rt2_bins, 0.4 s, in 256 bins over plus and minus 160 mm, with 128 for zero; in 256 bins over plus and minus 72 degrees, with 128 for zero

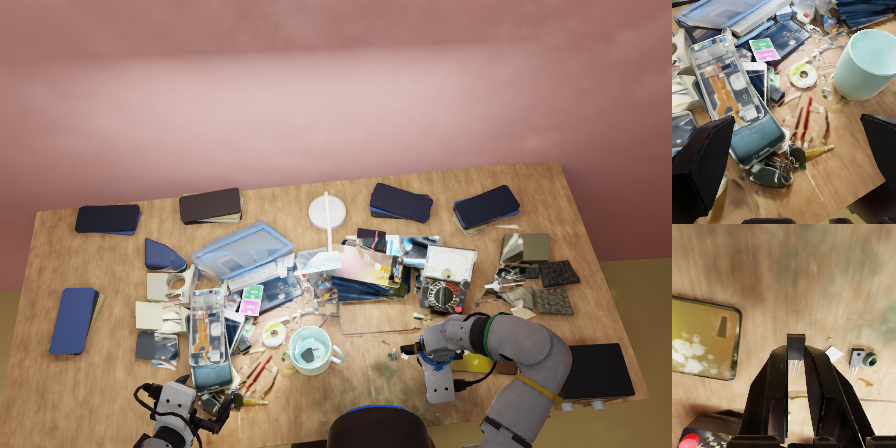R 214 -136 39, -2 -1 -100, -7 100 -1, 10. L 164 269 176, 75 -33 -57, -39 -92 3, 82. Camera 35 49 1030, 45 -2 -89, -6 -100 -1

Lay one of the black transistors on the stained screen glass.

0 128 128 129 128 128 128 255 128 128 128 128 128 128 0
